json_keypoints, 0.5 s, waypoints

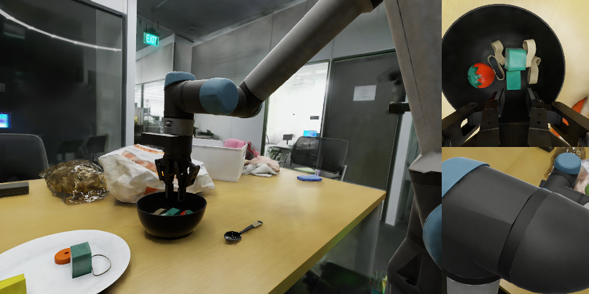R 526 134 80, 0 0 -100, 98 19 0, 30. Camera 95 492 276, 62 -77 -12, -77 -63 7
{"arm": {"points": [525.9, 134.0, 200.4, 501.7, 129.1, 80.3, 551.0, 138.5, 80.5]}}

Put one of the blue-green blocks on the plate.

{"arm": {"points": [524.0, 132.5, 162.3, 499.2, 128.2, 42.3, 548.6, 138.1, 42.3]}}
